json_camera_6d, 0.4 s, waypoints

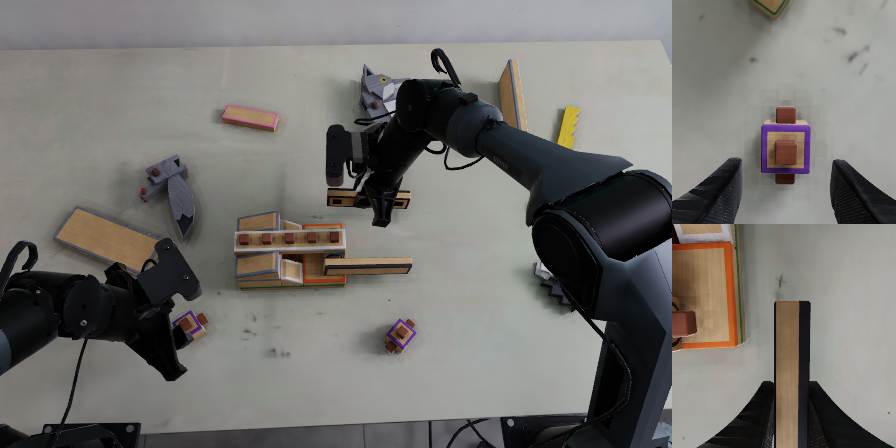R 39 -44 751, -31 43 85, 1 -89 46, 15. L -218 134 654, 18 28 94, 59 73 -33, 50. Camera 717, 2 -44 -90
{"right": {"position": [0.039, -0.044, 0.751], "rotation": [-0.950, -0.151, -0.275, 0.009, -0.889, 0.458], "gripper": 0.015}, "left": {"position": [-0.218, 0.134, 0.654], "rotation": [0.786, -0.617, 0.033, 0.591, 0.735, -0.333], "gripper": 0.050}}

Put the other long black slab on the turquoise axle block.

{"right": {"position": [0.032, -0.024, 0.742], "rotation": [-0.947, -0.123, -0.297, -0.022, -0.896, 0.444], "gripper": 0.000}, "left": {"position": [-0.218, 0.134, 0.654], "rotation": [0.786, -0.617, 0.033, 0.591, 0.735, -0.333], "gripper": 0.051}}
